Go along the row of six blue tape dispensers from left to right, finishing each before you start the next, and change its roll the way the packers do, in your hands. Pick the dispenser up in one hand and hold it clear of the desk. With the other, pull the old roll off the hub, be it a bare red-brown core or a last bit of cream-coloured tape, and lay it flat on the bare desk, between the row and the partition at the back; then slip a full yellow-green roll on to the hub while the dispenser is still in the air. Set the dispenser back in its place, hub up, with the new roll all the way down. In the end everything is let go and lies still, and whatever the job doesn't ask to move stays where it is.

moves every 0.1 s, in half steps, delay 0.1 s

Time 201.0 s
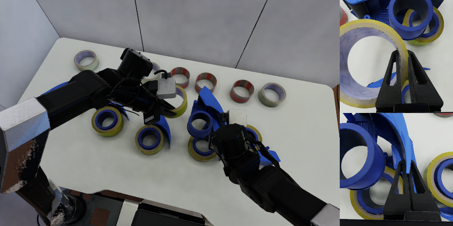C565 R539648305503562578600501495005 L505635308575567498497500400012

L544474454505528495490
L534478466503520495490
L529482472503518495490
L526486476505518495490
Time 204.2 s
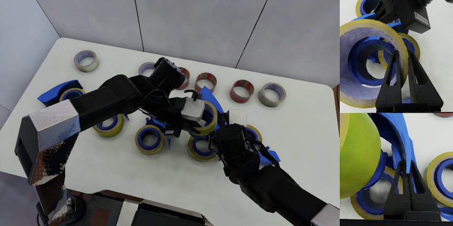C565 R539648305503562578600501495005 L519636297575562479468506405012

L506518501499498506490
L506520501500500512490
L504518501501500516490
L504510501500500510490
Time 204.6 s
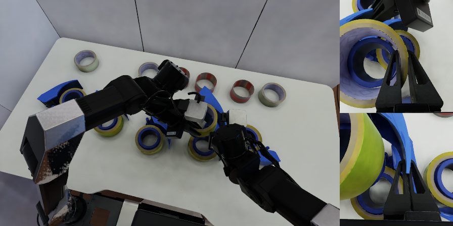C565 R539648305503562578600501495005 L520639297571567479468503405012

L502506502
hold
hold
hold
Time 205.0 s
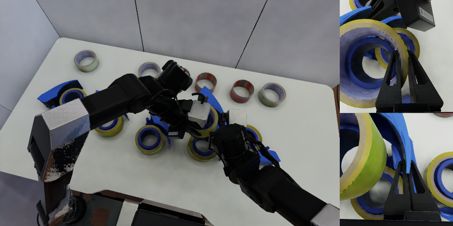C565 R539648305503562578600501495005 L520639297570568478468502405012

hold
L500508502501500506490
L502514502502500512490
L504516501503500514490
L506514499502500512490
L504508499502500508490
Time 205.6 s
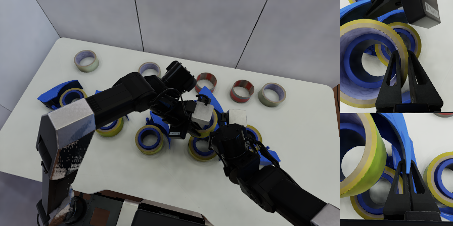C565 R539648305503562578600501495005 L520642297564574480468501405012

hold
L502500500502500500514
L502500500502500500512
L500500498500500500509
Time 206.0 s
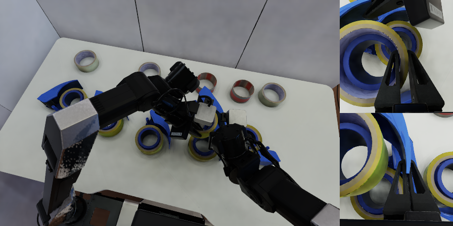C565 R539648305503563578600500496005 L521642297564575481468502405022

hold
R498496500
R498496500
L498482498
L496462499498498500500
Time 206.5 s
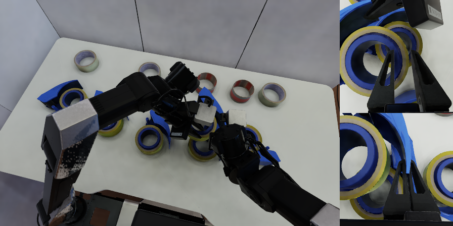C565 R539648305503563578600500496005 L520642297563575480468501405023

R512498498502504500496 L485450505500486500500
R523498493502510500496 L469450510500478502500
R546500484500522498496 L449462509500470502500
R563500479500532498496 L437470509500464502500
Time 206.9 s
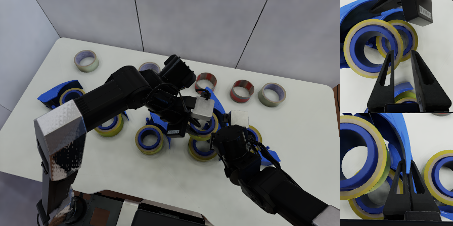C565 R543648304508562578599501489005 L516633298564576488481501402023

R572500475500538498496 L426482507500464502540
R576500472500538498496 L424488508500464500540
R576498472500538498496 L422494506500464500540
R574496472500538498496 L421496504502464500540
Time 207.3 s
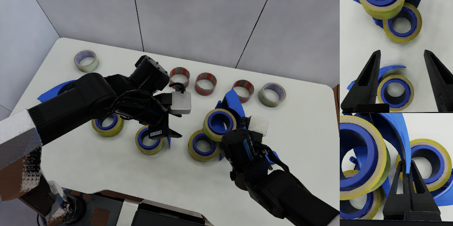C565 R556648299528562573593501463005 L502630299564576504506500400068

R574496474500538498496 L423498502502464500530
R576496474498538498496 L421500502502464500514
R579498475498540498496 L421502502502464498500
R579500475498540498496 L423502502502464498500
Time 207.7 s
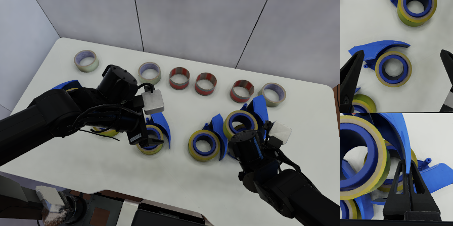C565 R570648294546563563580501440005 L487630299562576521531501405097

R579500477497540496496 L423504502502464498500
R581502477497542496496 L423506502502464498500
R579506479499542496496 L423508502502464498500
R581512479497540496496 L423508502502464498500
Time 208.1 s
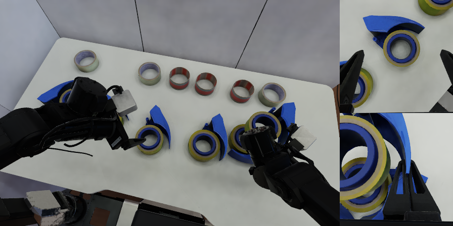C565 R584648290561562549561502421005 L472631300556575536553501415097

R579522475495538497496 L423508502502464498500
R580528471495538497496 L423508502502464498500
R576538472495536497496 L425510501502464498500
R574542474495534497496 L425510501502464498500
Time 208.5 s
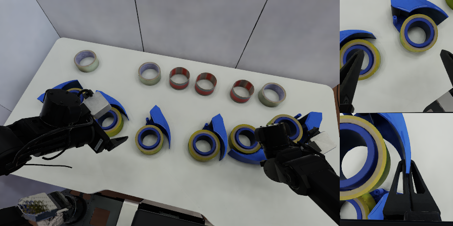C565 R597652286570563534541503409005 L458633300546574549572501431097

R568548474495534497496 L423512502502464498500
R566552472495534497496 L423512502502462498500
R555554472491532498496 L423514502500460500500
R546554474491530498496 L425514501500462500500
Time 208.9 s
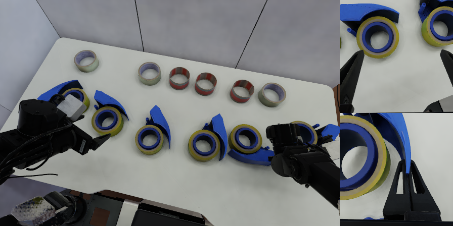C565 R607660283576563519521504402005 L444635300534573560587500451097

R529548482491518498496 L425516501502462500500
R516542487491508498496 L424516499502460500500
R508530490493504497496 L440512498500468498500
R506522491493502497496 L455508499500476498500
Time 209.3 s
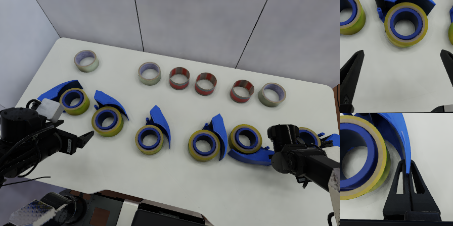C565 R611667281577563512513502401005 L430638300519573566596500473097

R505514493 L475506499500488498500
R505508493 L490502500
R505504493495500497514
R504504491496500499510
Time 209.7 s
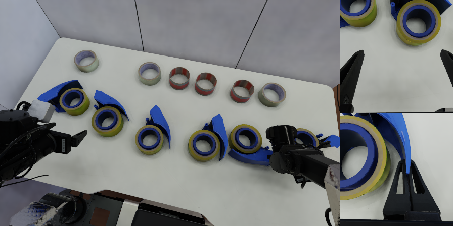C565 R611668282577562512513503401007 L427639300516573567597499478097

R502504491496502499506
R502504489
R501504494
R501502496
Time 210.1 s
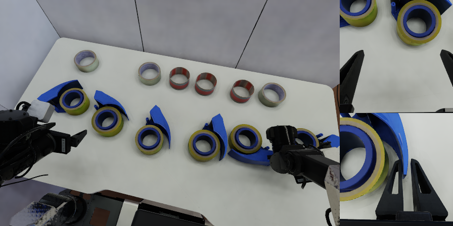C565 R611668281578562511513502401014 L427639300516573567598499478097

R496480499
R490456500500498500500
R485438505502494502500
R483428506504490501500
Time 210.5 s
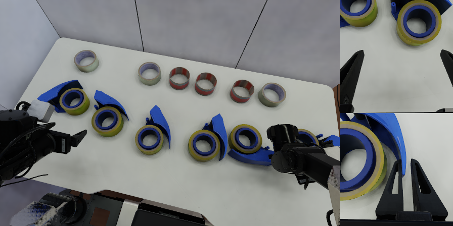C565 R610663280578562509513499401014 L427639300516573567598499478097

R480438500505480503500
R479452496503470505500
R475464487503464505500
R474468483505462505500
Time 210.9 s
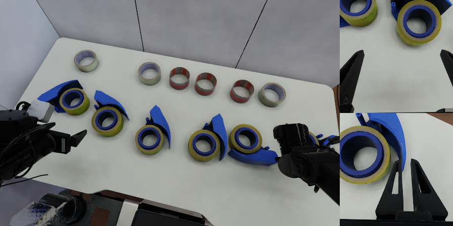C565 R607654279574564521531497405014 L427639300516573567598499478097

R473470479506462507540
R477468478506462507540
R479468476505462505540
R481466475505462505540
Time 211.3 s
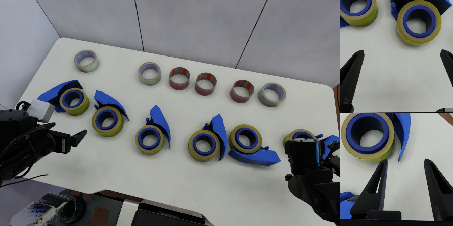C565 R602651276563567540556496417058 L427639300516573567598499478097

R481466475506464507538
R483464475506464507523
R482464473505464505508
R482464473505466505500
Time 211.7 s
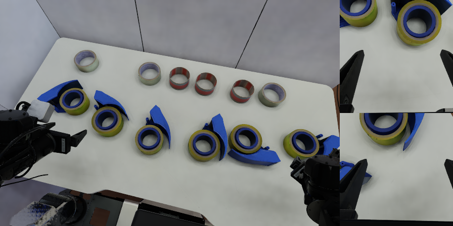C565 R598646272546570554578498437096 L427639300516573567598499478097

R482466471503466505500
R484468471503466504500
R494474481505482503500
R495476485505488503500
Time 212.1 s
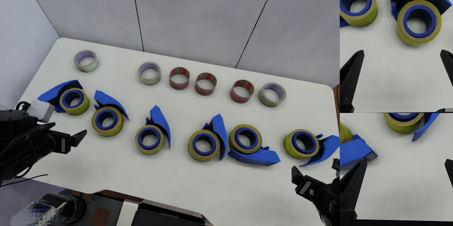C565 R594642268531571563590499456096 L427639300516573567598499478097

R489480486500482502500
R489484486500482502500
R494484489502488502500
R494486491502490500500
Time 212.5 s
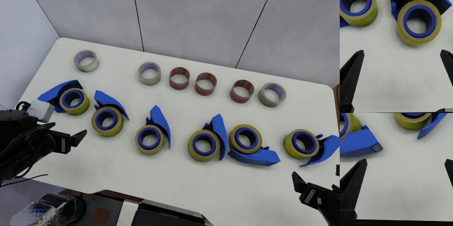C565 R592640265522573565595500468096 L427639300516573567598499478097

R492486491502488500500
R490488490500486502500
R492488489500488500500
R499490494
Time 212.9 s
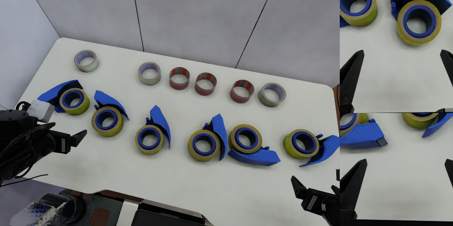C565 R590638264516573566597500477096 L427639300516573567598499478097

R500494498
hold
hold
hold
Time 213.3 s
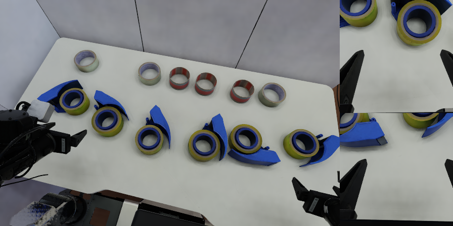C565 R590638263516573566597499478096 L427639300516573567598499478097

hold
hold
hold
hold
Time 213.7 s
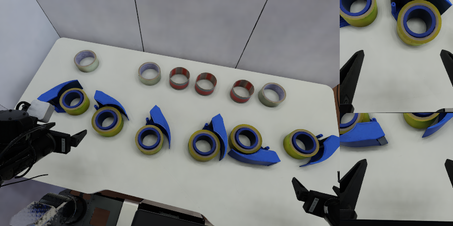C565 R590638263515573567598500478096 L427639300516573567598499478097

hold
hold
hold
hold
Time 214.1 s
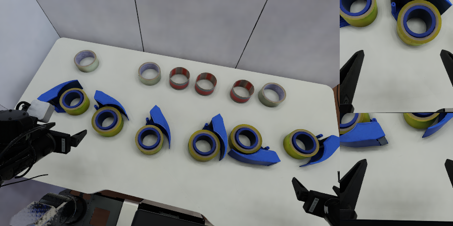C565 R590638263515573567598500478096 L427639300516573567598499478097

hold
hold
hold
hold
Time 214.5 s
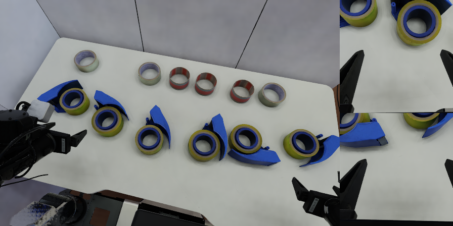C565 R590638263515573567598500478096 L427639300516573567598499478097

done
